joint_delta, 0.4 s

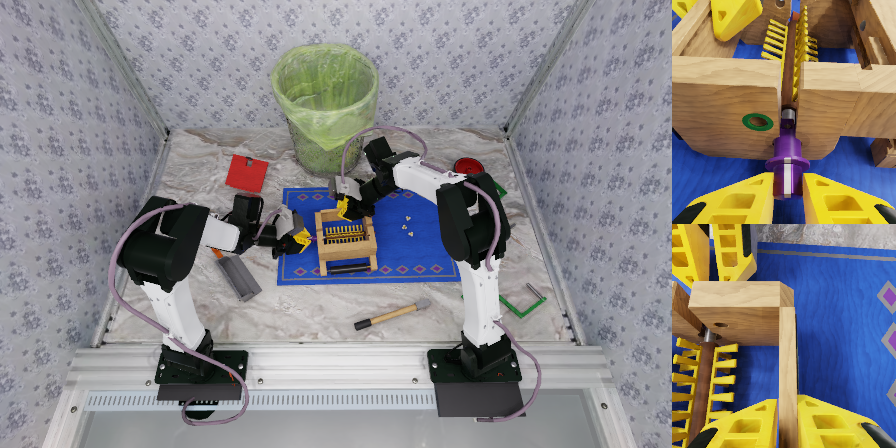R joints 23 127 93 -40 -43 -66, 385 -13 64, -8 71 -70, 99 10 -1, 8. L joints -14 111 41 19 56 43, 316 83 33, 13 -89 -44, -99 -16 3, 13. Camera -112 -2 853, 50 0 -87, 0 -100 -1

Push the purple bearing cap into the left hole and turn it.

R499498500496497499492 L485523512537509485487
